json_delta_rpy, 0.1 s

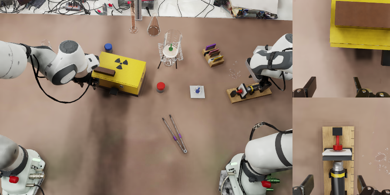R 420 -611 126, 0 0 -100, 97 26 0, 73. L 379 254 118, 6 -1 -100, -20 -98 0, 63. Camera -198 -30 1184, 44 -1 -90, 2 -100 2

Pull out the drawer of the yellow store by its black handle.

{"left": {"position": {"x": -3.0, "y": -11.1, "z": 0.3}, "rotation": {"roll": -0.2, "pitch": 0.0, "yaw": -0.5}, "grip": 0.71}}
